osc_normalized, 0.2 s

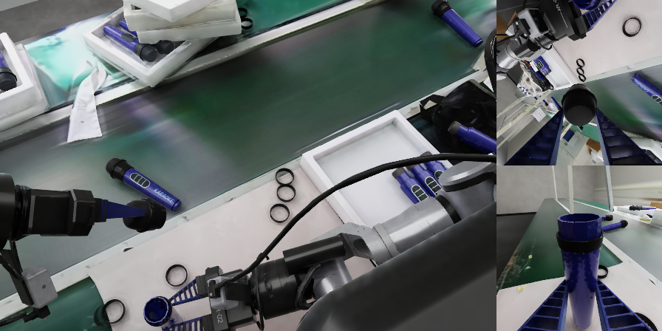R 223 258 94, 23 97 -11, 97 -23 1, 34. L 340 236 264, -10 -70 -71, 54 56 -63, 43. Camera 76 176 751, 46 -23 -86, -45 -89 0

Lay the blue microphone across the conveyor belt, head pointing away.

[0.047, -0.093, 0.144, -0.024, 0.000, -0.001, 1.00, 0.005, -0.022, 0.005, 0.005, 0.014, 0.028, 1.00]
